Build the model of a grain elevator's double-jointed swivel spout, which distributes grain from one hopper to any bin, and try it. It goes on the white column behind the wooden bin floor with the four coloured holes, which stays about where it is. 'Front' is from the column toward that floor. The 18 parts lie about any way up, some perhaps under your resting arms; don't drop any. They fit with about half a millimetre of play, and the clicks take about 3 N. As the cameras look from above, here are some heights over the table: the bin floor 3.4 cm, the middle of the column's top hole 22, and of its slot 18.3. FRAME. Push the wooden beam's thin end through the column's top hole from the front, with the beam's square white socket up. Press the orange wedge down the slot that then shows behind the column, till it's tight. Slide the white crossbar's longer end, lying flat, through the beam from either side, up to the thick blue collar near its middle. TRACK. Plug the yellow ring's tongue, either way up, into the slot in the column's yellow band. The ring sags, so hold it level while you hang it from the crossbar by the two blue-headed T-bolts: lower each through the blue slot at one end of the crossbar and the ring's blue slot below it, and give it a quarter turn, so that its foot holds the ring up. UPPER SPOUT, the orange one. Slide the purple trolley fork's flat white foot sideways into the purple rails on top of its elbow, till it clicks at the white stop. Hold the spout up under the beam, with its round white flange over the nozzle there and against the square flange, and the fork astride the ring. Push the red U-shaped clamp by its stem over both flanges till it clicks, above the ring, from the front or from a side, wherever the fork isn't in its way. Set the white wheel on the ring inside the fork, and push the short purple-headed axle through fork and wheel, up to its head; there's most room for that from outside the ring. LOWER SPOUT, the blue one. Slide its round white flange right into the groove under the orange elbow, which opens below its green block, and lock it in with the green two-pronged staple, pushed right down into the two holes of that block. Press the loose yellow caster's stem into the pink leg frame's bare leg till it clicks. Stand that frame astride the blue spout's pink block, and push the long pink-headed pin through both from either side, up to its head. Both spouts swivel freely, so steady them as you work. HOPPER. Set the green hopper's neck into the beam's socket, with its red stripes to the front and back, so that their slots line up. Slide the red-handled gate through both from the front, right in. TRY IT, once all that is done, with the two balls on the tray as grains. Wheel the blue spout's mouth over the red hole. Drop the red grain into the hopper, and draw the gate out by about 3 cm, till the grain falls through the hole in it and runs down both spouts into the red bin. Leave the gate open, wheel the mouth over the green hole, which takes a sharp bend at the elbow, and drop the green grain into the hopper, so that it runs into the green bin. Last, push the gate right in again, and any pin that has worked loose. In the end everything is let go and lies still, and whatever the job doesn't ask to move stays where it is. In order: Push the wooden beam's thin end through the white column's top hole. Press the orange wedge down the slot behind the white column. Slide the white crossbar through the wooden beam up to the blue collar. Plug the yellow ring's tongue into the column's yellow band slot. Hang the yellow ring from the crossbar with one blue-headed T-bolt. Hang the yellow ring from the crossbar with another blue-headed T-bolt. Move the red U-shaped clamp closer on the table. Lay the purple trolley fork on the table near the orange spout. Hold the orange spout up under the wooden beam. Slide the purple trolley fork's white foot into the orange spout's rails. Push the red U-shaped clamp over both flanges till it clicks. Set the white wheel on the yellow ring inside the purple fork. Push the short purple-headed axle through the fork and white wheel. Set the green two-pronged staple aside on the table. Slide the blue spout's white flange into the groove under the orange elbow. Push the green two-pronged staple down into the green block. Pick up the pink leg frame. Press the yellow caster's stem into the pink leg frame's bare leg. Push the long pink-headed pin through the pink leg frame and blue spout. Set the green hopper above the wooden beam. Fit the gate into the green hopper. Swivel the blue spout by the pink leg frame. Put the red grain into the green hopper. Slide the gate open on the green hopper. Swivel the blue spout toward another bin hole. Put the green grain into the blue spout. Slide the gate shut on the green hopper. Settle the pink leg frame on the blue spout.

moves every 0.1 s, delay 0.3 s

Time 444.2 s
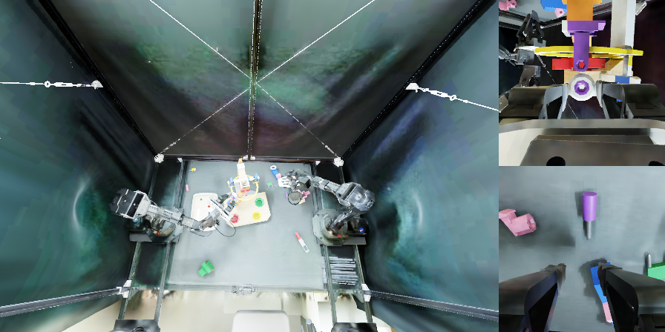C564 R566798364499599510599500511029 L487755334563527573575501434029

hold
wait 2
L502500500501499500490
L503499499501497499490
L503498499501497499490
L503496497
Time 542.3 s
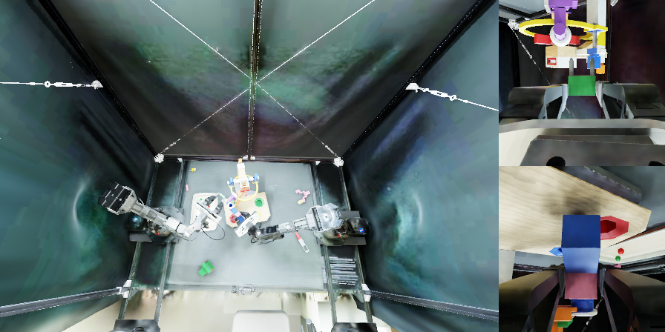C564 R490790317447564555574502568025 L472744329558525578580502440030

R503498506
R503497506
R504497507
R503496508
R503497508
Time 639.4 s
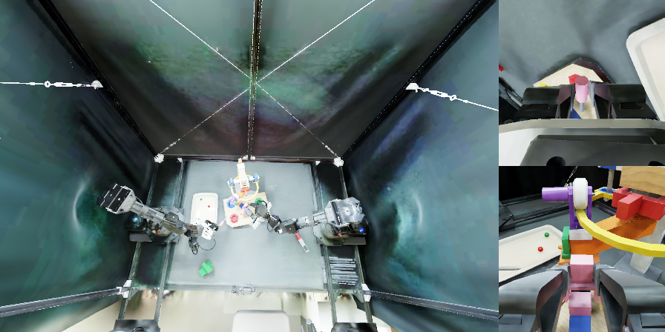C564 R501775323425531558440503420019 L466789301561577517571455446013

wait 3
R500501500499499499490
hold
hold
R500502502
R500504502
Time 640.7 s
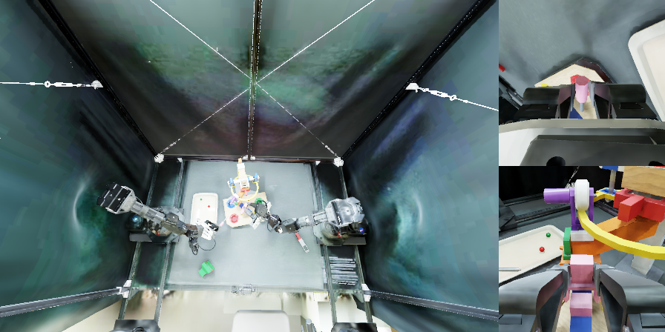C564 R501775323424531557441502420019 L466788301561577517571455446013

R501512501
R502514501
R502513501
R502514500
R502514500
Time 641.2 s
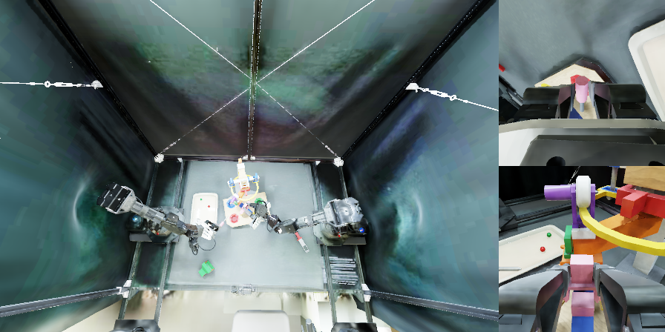C564 R500776323424530557441502420019 L466788301561577517571455446013

R503515501
R503514501
R503514501
R504514501
R504515501
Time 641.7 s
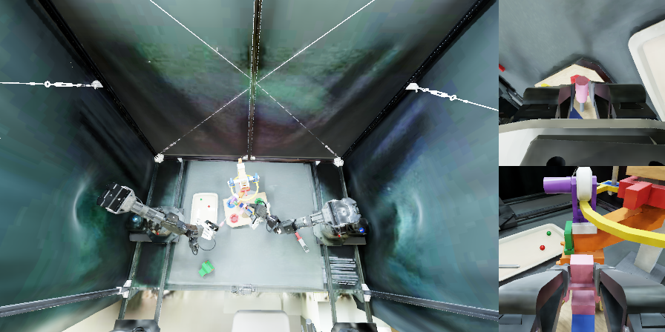C564 R500778323424530557441501420019 L466788301561577517571455446013

R504514500
R505515500
R505517500499500497490
R505517500499500497490
R505518501499500497490
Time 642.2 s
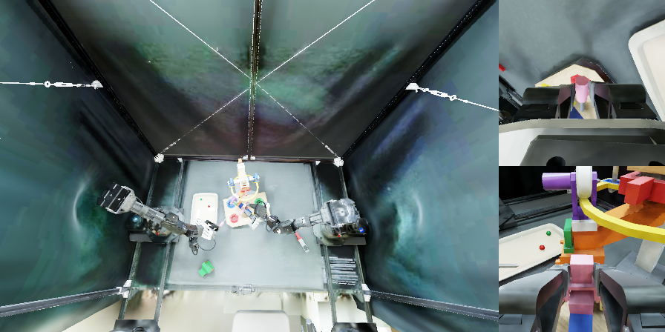C564 R500779323423529557440501420019 L466788301561577517571455446013

R500500500500500500490
hold
R501502500
R500502500
hold
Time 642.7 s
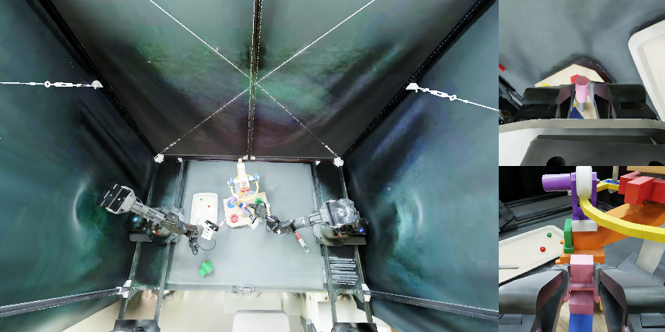C564 R499779323423528557440500420019 L466788301561577517571455446013

R502503499499501499490
R502502499499502498490
R502502497498503498490
R502500496498504499490
R502499496498503499490
R502499495499503499490
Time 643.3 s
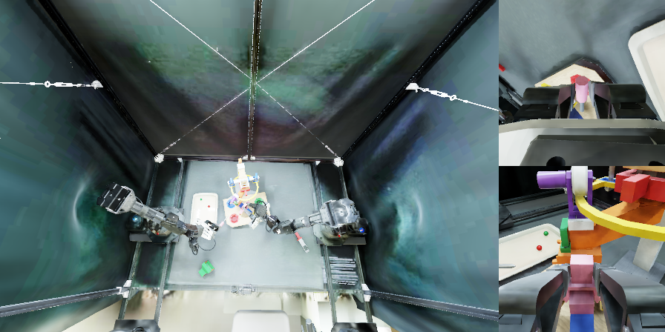C564 R500780324425529559439501421019 L466788301561577517571455446013

R501500496
R501501497
R499503497
R499505498
R499506498
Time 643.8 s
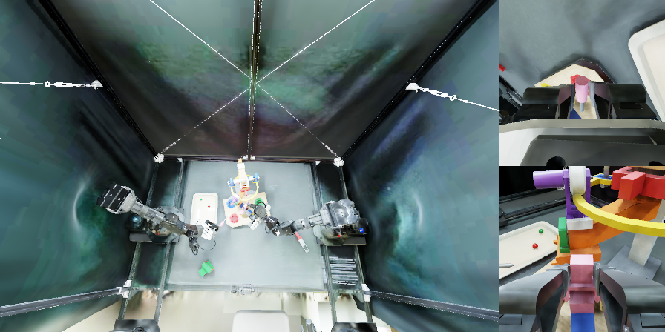C564 R501780323428531562435501424019 L466788301561577517571455446013

R499507498
R499508498
R500509498
R500510498
R500511498
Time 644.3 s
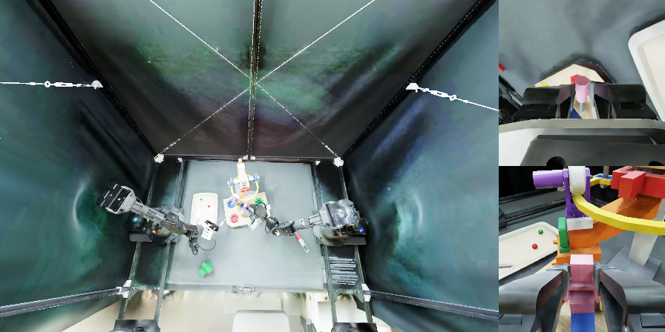C564 R501780323428531562435501424019 L466788301561577517571455446013

R500510497
R500509498
R500508498
R501507498
R501508498
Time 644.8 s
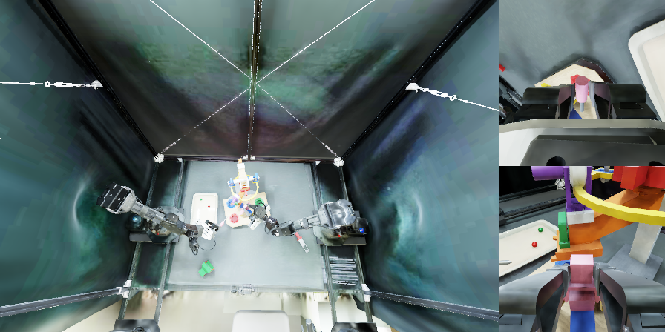C564 R500782323428531562435501424019 L466788301561577517571455446013

R500509497
R500508498
R501508498
R501508497
R501508497
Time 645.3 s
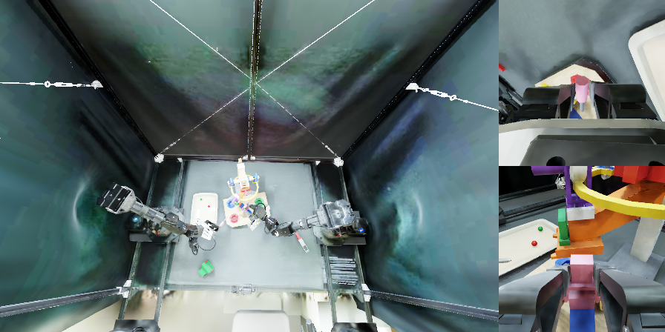C564 R500783323428531562435501424019 L466788301561577517571455446013

R501509498
R501508498
R502508498
R502507498
R501507498
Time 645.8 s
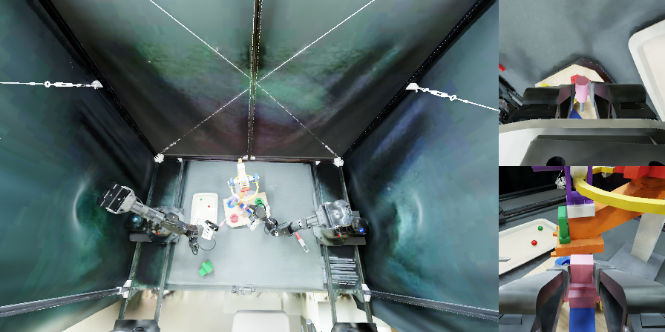C564 R500784323428530562435501424019 L466788301561577517571455446013

R502507499
R502507499
R500500500500500500490
R500500500
hold
hold
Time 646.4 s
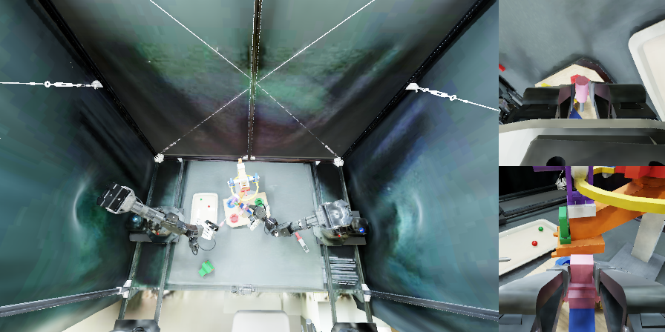C564 R500784323428530562435501424019 L466788301561577517571455446013

R500500500
R500498500
hold
R500498499
R501497500500500499490
R502497499499499498490
R503497498499499497490
R504497498499499497490
R504498499499499497490
R504497498499498497490
R504497498
R504498500
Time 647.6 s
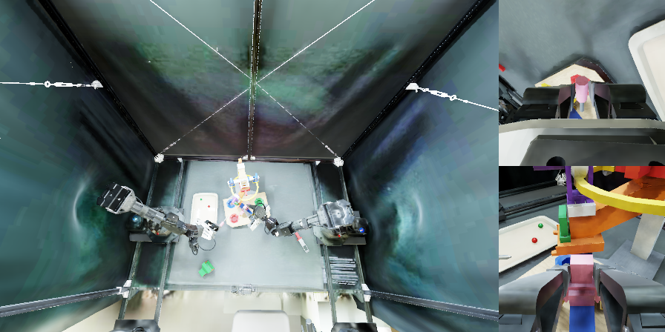C564 R501783322428533561435501424019 L466788301561577517571455446013

R502497500
R502498500
R502498500
R502498500
R502498500
R501498501
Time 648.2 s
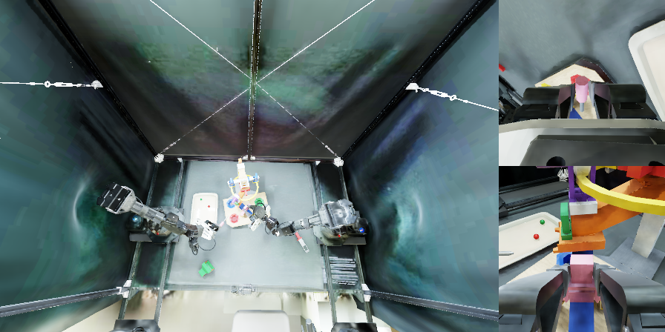C564 R501783322428535560436502423019 L466788301561577517571455446013

R501498500
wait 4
R499498500
R499499500501499501490
R499498501502498501490
R500500501502497501490
R500501502501496501490
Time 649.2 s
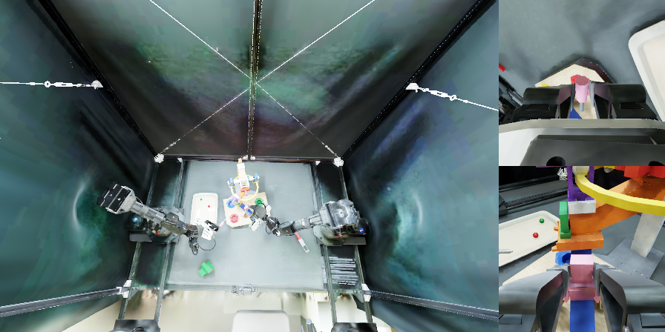C564 R502783322428535560437503422019 L466788301562577517571455446013

R500501503
R500502502
R500502501
R500502502
R500503502
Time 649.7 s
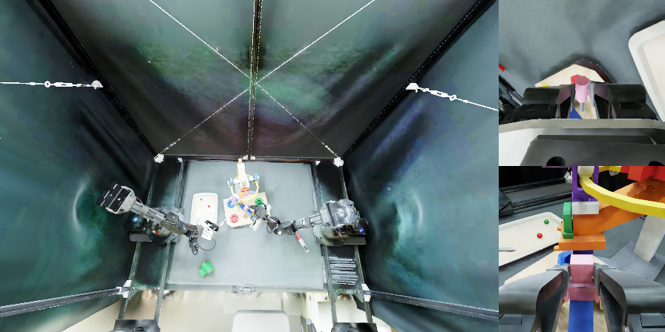C564 R502783322425533557441504420019 L466788301562577517571455446013

R500504501
R501505502
R500505501
R500506502
R500506502
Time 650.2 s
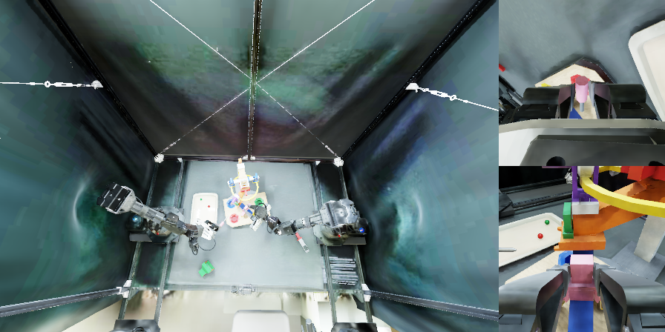C564 R502783322425533557441503420019 L466788301562577517571455446013

R500508501
R500508502
R501508501
R501508501
R501508501
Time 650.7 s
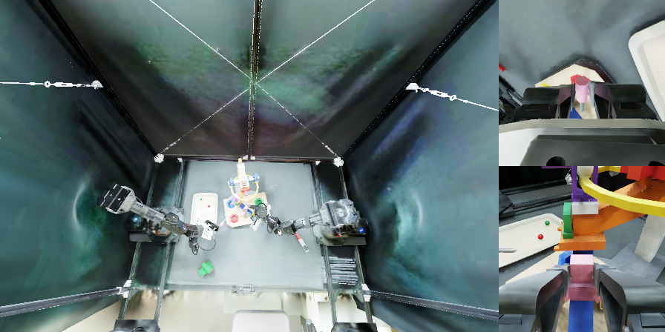C564 R502783322424532557441503420019 L466788301562577517571455446013

R501508501
R501508501
R500500500500500500490
R500500500
hold
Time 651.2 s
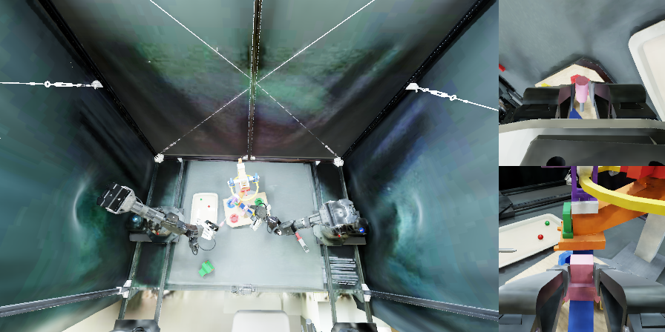C564 R502784322424532557441502420019 L466788301562577517571455446013

hold
L507500500499500499490
L514499499
L525499498498501499490
L532499500498501498490
L524500501
L521500505
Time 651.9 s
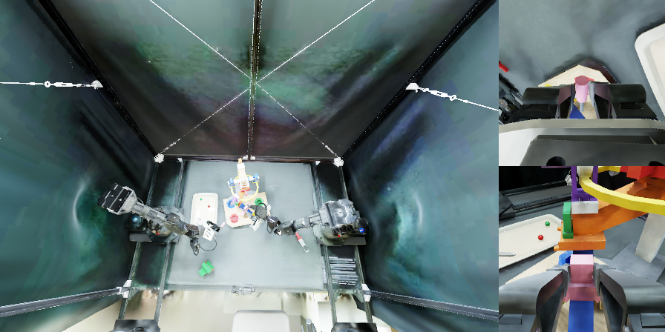C564 R502784322424532557441502420019 L470788300562577515570454446013

L520501506499500499490
L520500508
L518500507498500499490
L514500506
L510501506
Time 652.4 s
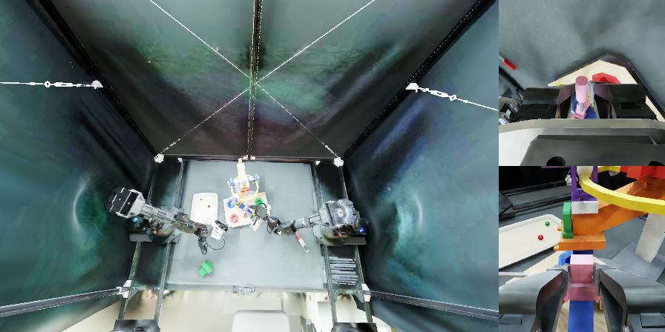C564 R502784322424532557441502420019 L479788301564576513568452445013

L508500507
L508500507
L507500508
L507500508
L505500506
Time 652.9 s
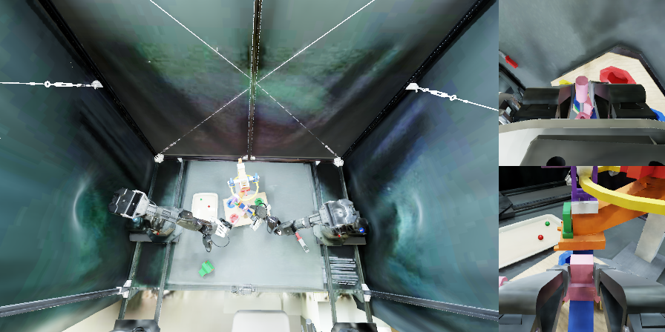C564 R502784322424532557441502420019 L484788303565575512568451445013

L503500504
L501500503
L501500502
L501499502
L501500502
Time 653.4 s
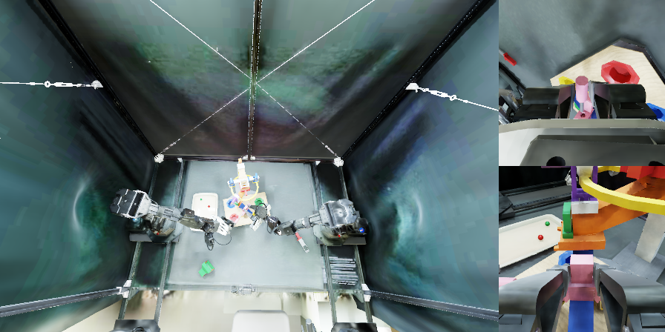C564 R502784322424532557441502420019 L486788305565575512568451445013

L501499502
L501500501
hold
hold
hold
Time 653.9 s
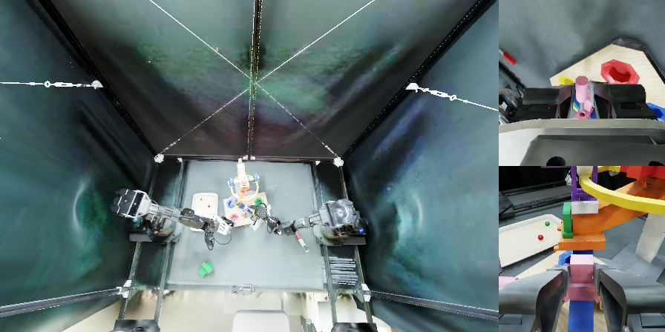C564 R502784322424532557441502420019 L486788305565575512568450446013

hold
L498500501501500500490
L498500501502500500490
L498501501
L497501499
L499501500
L500501502
hold
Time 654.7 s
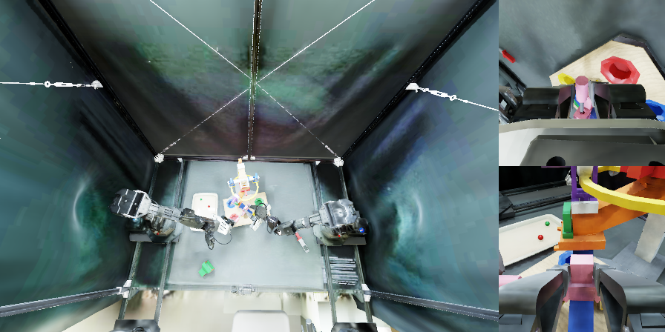C564 R502784322424532557441502420019 L486788306565575513568451445013

L501501502
L502501503
L502501502
L502500502
L502500502
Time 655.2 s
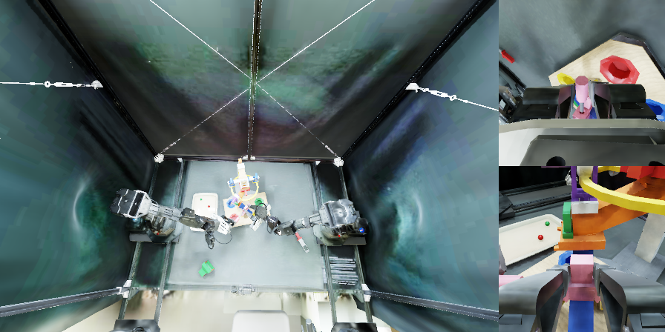C564 R502784322424532557441502420019 L486788307565575513568451445013

L502500502
L502499502
L501500503
L501500503
L502500502
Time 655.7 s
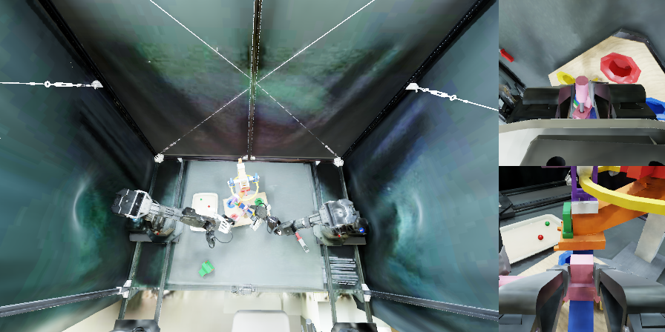C564 R502784322424532557441502420019 L487788308565575513568452445013

L502500503
L501500502
L501499502
L501499502
hold
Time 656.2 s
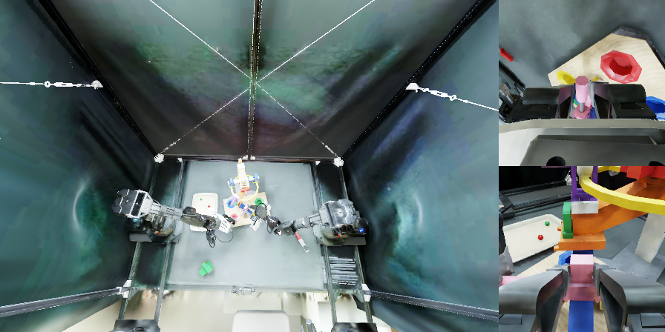C564 R502784322424532557441502420019 L488788308564575513568452445013

hold
L501499502
L501500503
L502500503
L502499504
